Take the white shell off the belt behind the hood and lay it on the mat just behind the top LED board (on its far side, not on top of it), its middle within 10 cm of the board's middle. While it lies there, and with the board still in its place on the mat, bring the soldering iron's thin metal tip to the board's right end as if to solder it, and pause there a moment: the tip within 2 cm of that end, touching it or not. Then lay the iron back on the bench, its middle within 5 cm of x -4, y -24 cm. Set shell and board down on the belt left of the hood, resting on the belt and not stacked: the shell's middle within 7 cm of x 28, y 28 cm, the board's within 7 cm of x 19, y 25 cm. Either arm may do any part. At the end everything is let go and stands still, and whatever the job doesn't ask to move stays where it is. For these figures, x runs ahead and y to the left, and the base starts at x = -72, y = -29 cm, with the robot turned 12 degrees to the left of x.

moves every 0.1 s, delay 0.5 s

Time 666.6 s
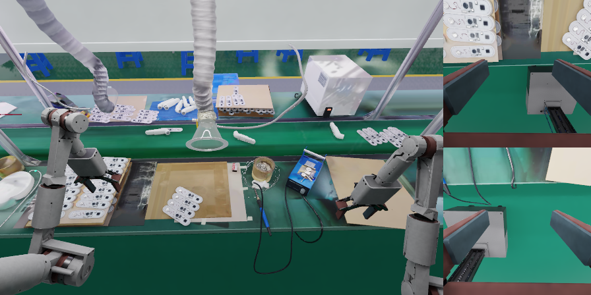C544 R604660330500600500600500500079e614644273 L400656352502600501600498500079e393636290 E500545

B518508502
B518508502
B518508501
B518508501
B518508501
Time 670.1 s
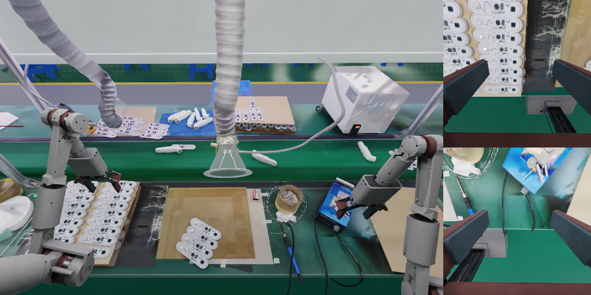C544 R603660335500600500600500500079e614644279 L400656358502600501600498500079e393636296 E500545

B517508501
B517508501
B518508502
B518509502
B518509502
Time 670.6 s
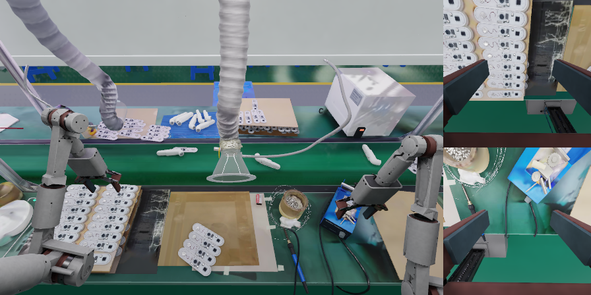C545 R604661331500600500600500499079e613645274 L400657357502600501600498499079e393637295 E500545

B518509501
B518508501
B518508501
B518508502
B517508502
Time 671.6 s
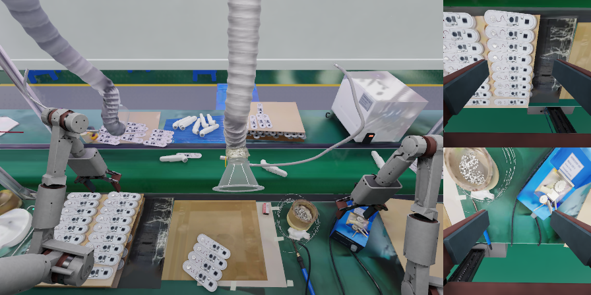C545 R604663332500600500600500500079e613647275 L400658355502600501600498500079e393639294 E500545

B509505501
B504503501
hold
hold
hold
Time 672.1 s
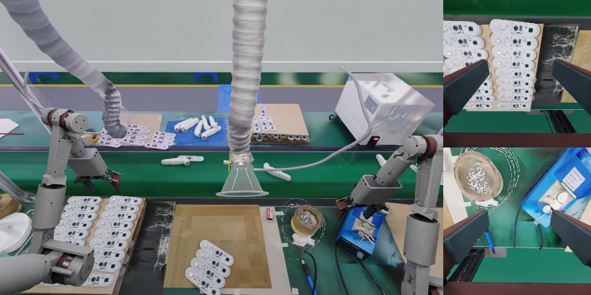C544 R606663332500600500600500500079e617646275 L403658354502600501600498500079e396639292 E500545

hold
R495496508501498500500
R491492515501495501500
R484485527502490502493
R478479537504487502493
R473475544505486502490
R471473547504485502494
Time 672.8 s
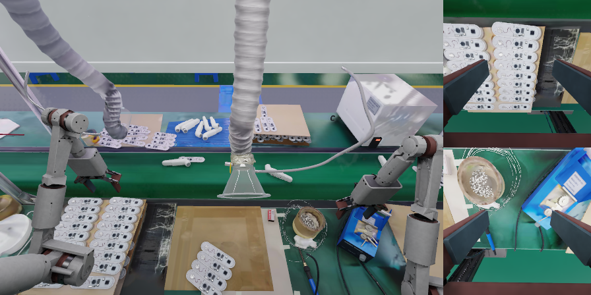C544 R606662332500600500600500501079e616646276 L403658354502600501600498500079e396639292 E500545

R471474549504483503491
R471476550505482503493
R473482551505484502491
R474486553504486501495
R477498552503486501492
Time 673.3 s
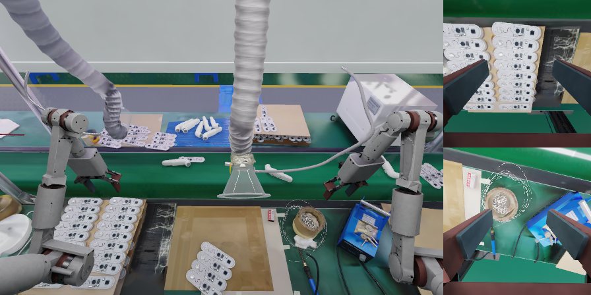C544 R596653349496600505598503522070e613638290 L403658354502600501600498500079e396639292 E500545

R479508553504486501494
R483525547505485500494
R486538540505484500500
R490549529505485500500
R493554523506486500500
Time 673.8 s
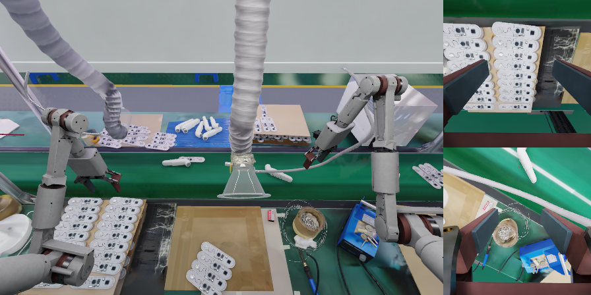C544 R582644377490599511586503551058e607625307 L403658354502600501600498500079e396639292 E500545

R495557518505487500500
R495555517504487500500
R497547511502491500500e494509493
R498539505501496501500e493508493
R497528501
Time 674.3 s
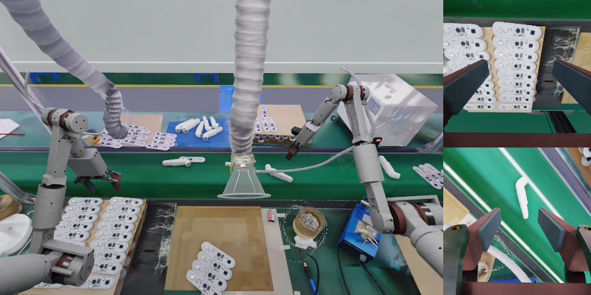C544 R574661400485597519568496573052e604622310 L403658354502600501600498500079e396639292 E500545

R499520499
R500509500
hold
hold
hold
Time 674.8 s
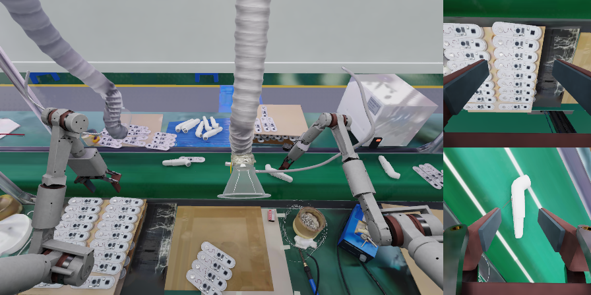C544 R572686406482596522555492583052e603627305 L403658354502600501600498500079e396639292 E500545

R498507502
R496513504
R494518505
R493521506501501501500
R495517505
R497513503
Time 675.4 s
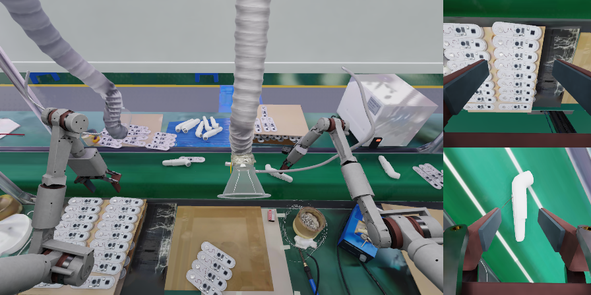C544 R572690407481596522555492583052e602628305 L403658354502600501600498500079e396639292 E500545

R497511502
R497510502
R498510502
R498509502
R499505501500500500495
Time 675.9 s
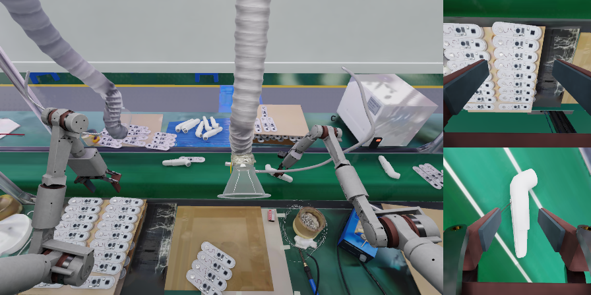C544 R569699409480595523556492583052e600628305 L403658354502600501600498500079e396639292 E500545

R500501500500500500495
R500500500500500500490
R500500500500500500490
R500500500500500500490
R500500500500500500490
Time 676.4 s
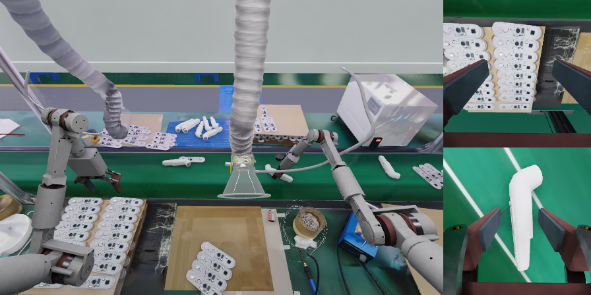C544 R568704410480595523556492583051e599627306 L403658354502600501600498500079e396639292 E500545

R500500500500500500490
R500500500500500500490
R500500501500500500490
R500500500500500500490
R500500500500500500490
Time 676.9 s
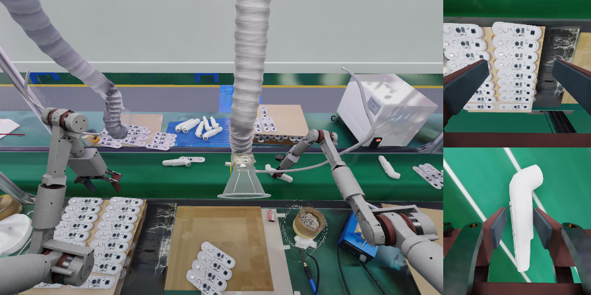C544 R568704410480595523556492583036e599627306 L403658354502600501600498500079e396639292 E500545

R500500500500500500495
R500500500500500500495
R500491500500500500495
R500482500500500500505
R500470501
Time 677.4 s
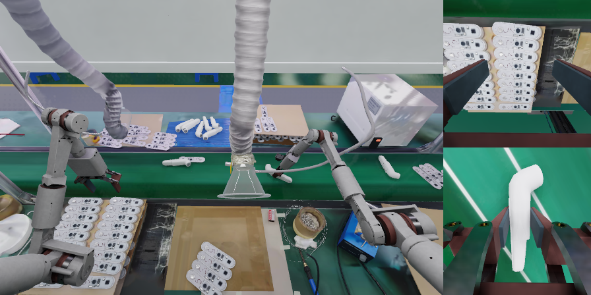C544 R568704411480595523556492583026e599627306 L403658354502600501600498500079e396639292 E500545

R500460501
R500450501
R500443501
R501438499
R502438496e497487511
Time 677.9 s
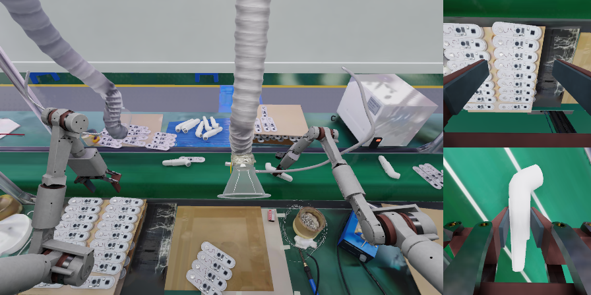C544 R568699410480595522555492583026e599627306 L403658354502600501600498500079e396639292 E500545

R504440493e496488510
R503442490
R503452490
R503460492
R502473494
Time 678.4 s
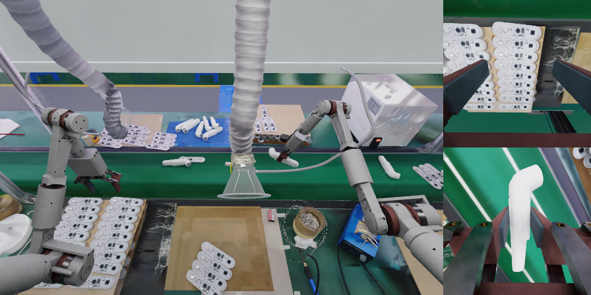C544 R568671409481596522555492583026e600622310 L403658354502600501600498500079e396639292 E500545

R501481497
R501491498
R501497500
hold
hold
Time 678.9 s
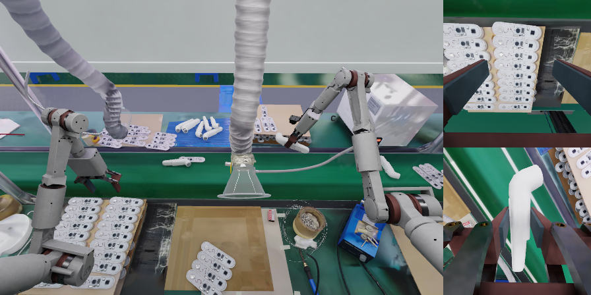C544 R570645404480595523555492583026e600617314 L403658354502600501600498500079e396639292 E500545

hold
R500500491
R500500482
R501502466
R502503454
R503504446
R502503443
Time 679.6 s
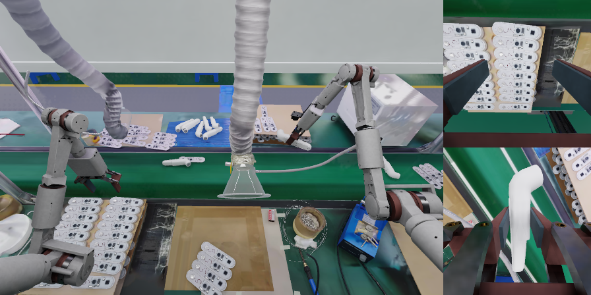C544 R570642402480595523555491583026e601616315 L403658354502600501600498500079e396639292 E500545

R502503440500499499500
R503503440
R502503440
R501503440
R497507442
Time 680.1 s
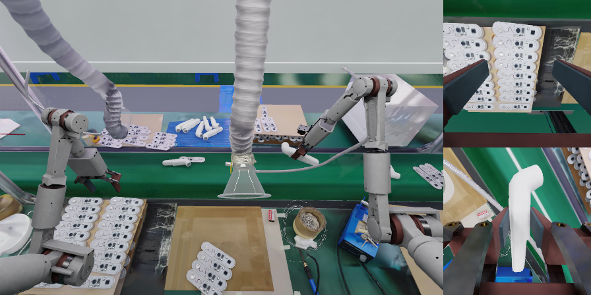C544 R571642380480595523555492583026e603628305 L403658354502600501600498500079e396639292 E500545

R493510442
R482518448499499499500
R472525455499498499500
R462532467499497499500
R456536478498497499500
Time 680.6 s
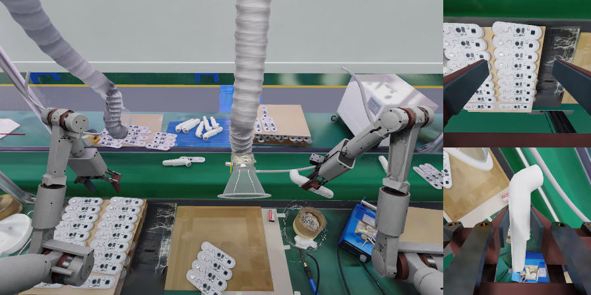C544 R571643348481595523555491583026e604640290 L403658354502600501600498500079e396639292 E500545

R453538486
R452538492
R451537497
R451537501499500501500
R452536504500501501500
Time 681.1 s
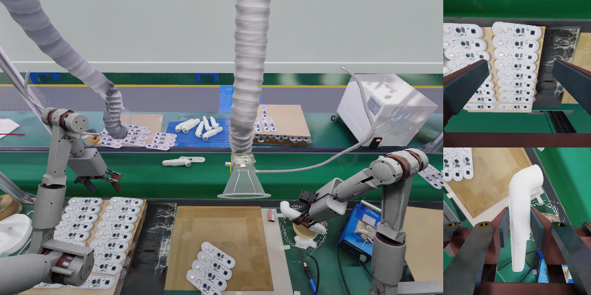C544 R558655326482596522553491584026e598650271 L403658354502600501600498500079e396639292 E500545

R452536505
R453534505499500501500e484500495
R453534505500501502500e485499497
R463531505
R471528505
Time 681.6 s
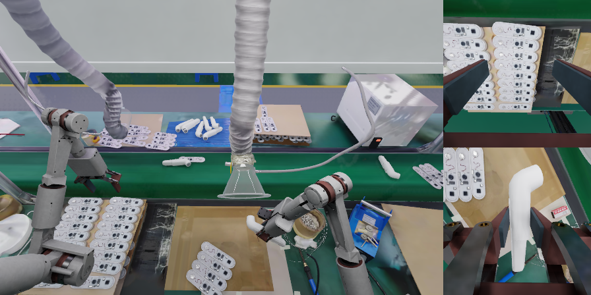C544 R533674326481596521553492584026e587655258 L403658354502600501600498500079e396639292 E500545

R482525505
R491522504
R496517503e506500504
R499512501e508501505
R501506501
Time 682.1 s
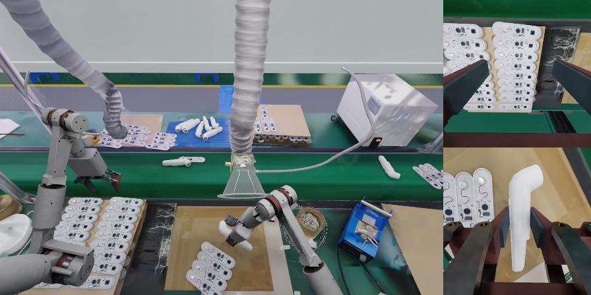C544 R510692330480595522555492583026e579655255 L403658354502600501600498500079e396639292 E500545

R501502500
hold
hold
R499500500499501500517
R499500499499501501517
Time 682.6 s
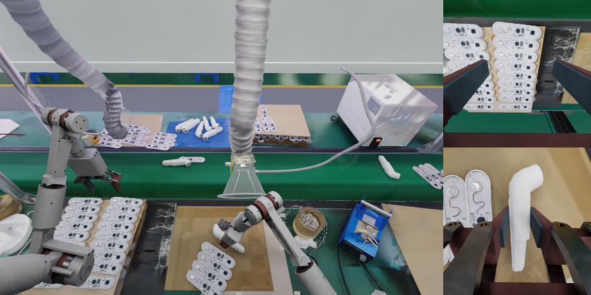C544 R506700331480596522555493583026e579654256 L403658354502600501600498500079e396639292 E500545

R502490498500500501512
R505481496
R516474491495505500500
R528469486490509500500e504498512
R540476486489511500500e511499510
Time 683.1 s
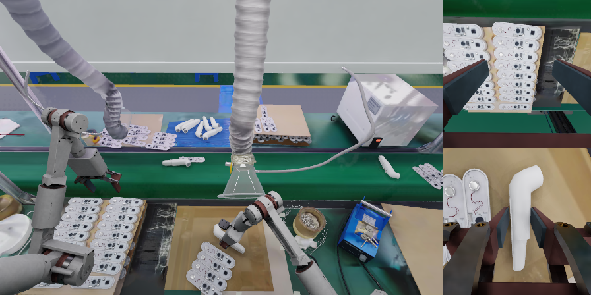C544 R506701331480596521555493583035e579654256 L403658354502600501600498500079e396639292 E500545

R551484485488512499500
R553492485484516496496
R552496485481520493500
R554497486482520493495
R558497485482519493500
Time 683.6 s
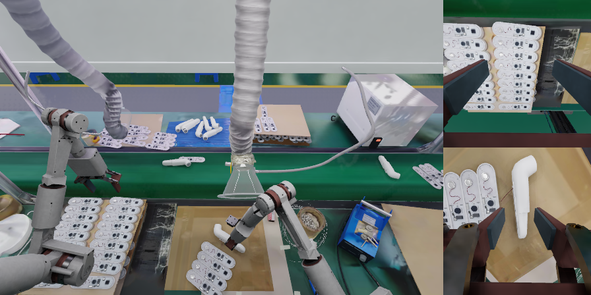C544 R515690325481597513562502578042e580654259 L403658354502600501600498500079e396639292 E500545

R559498484482520493500
R558499485482520493500
R553501485483518493495
R547502486484517494495
R539507485488514494500
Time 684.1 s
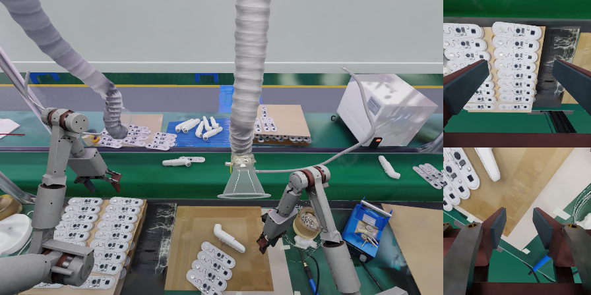C544 R544686316490598486585516551038e585653263 L403658354502600501600498500079e396639292 E500545

R533512484492510494500
R518514486496505497500
R506514490
R501508495
R500503498
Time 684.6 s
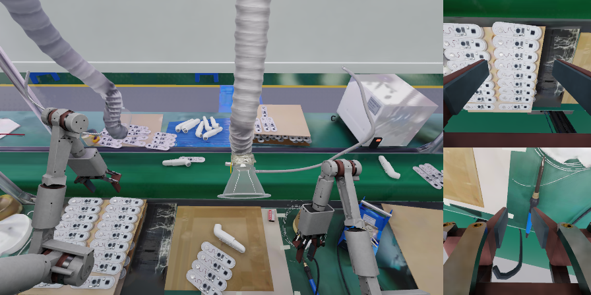C544 R571686308492591458598515514033e594652266 L403658354502600501600498500079e396639292 E500545

hold
hold
hold
R500507494
R499515488
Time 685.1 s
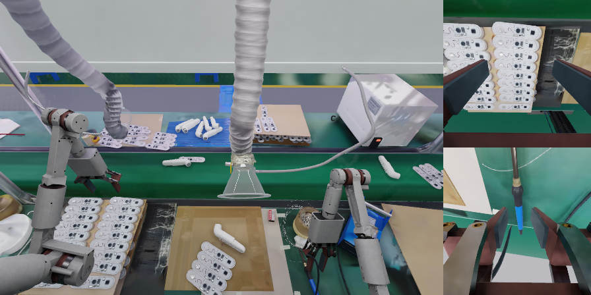C544 R578691302493588454599512507033e598654261 L403658354502600501600498500079e396639292 E500545

R499517485
R500516487500499499500
R500514490
R499512492
R499511493
R499510494
R500506496500500500467
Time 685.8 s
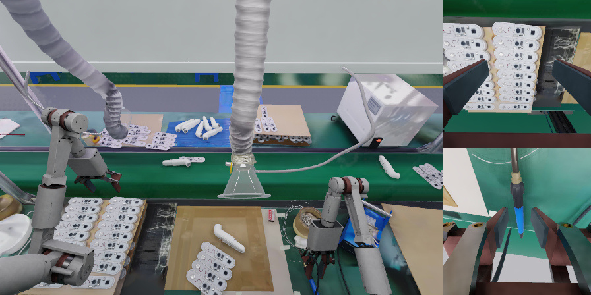C544 R577697298493588454599511507033e598655256 L403658354502600501600498500079e396639292 E500545

R500502498500500500467
R500500500500500500478
R498500499500499501486
R500500500500499501486
R499500500500500501486
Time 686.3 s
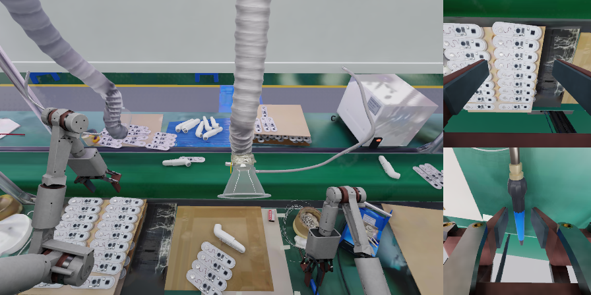C544 R578703295494589454599510507027e598656251 L403658354502600501600498500079e396639292 E500545

R500492502
R501483505
R501477514
R501475522
R500480520
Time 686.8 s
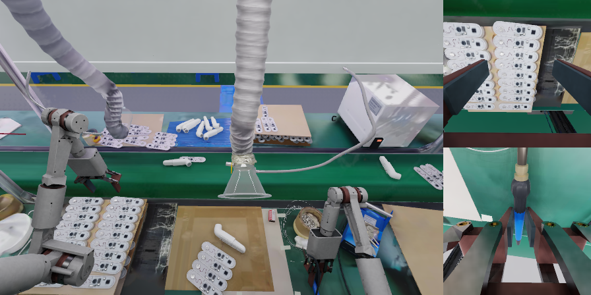C544 R578703295494589454599510507015e599656251 L403658354502600501600498500079e396639292 E500545

R500486514
R500493507
R500498502
hold
hold
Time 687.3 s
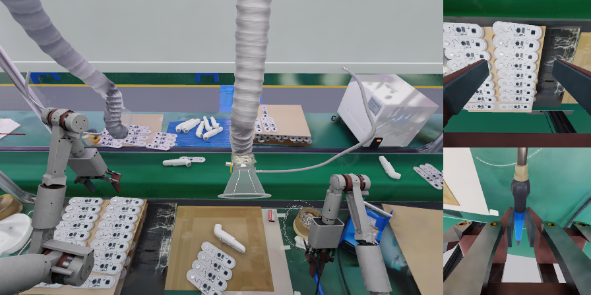C544 R578693301494589454599511507015e598655258 L403658354502600501600498500079e396639292 E500545

R497498503501494500490
R494497507502489500490
R488494513503482501490
R484492516504475501490
R479493515504473501490
R476494513504472501490
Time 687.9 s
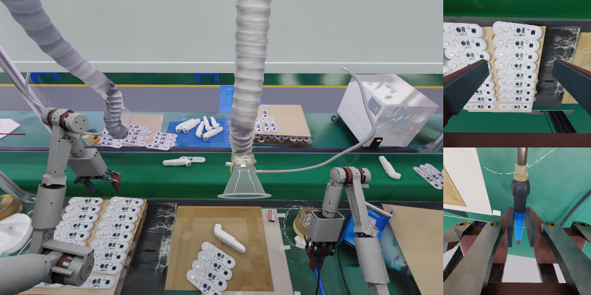C544 R578691303494589455599511509015e598653263 L403658354502600501600498500079e396639292 E500545

R464496506506472498490
R453498499508473495490
R451500487504476492490
R455502479500479489490
R464503470492487483490
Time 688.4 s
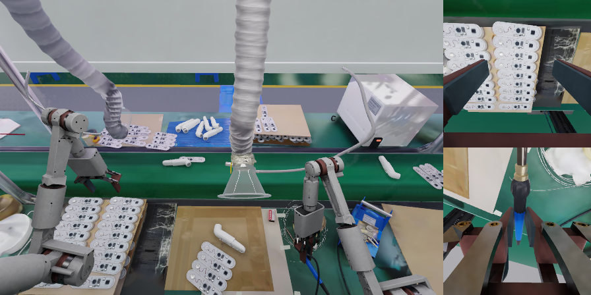C544 R570687309510591461587511547015e595651271 L403658354502600501600498500079e396639292 E500545

R473502465487494478490
R480502470488496481490
R483502475489497484490
R488506486494499490490
R488509495498499496490
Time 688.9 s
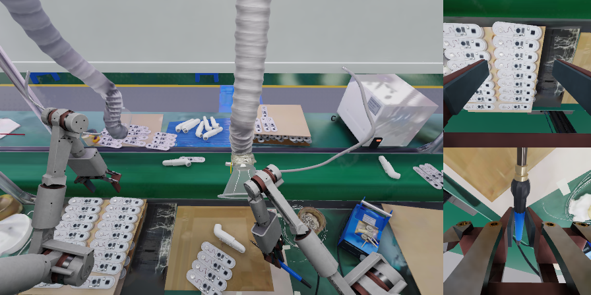C544 R548688304537589474560498580015e580648274 L403658354502600501600498500079e396639292 E500545

R491510500e492494506
R492510503e495494508
R497506504
hold
hold
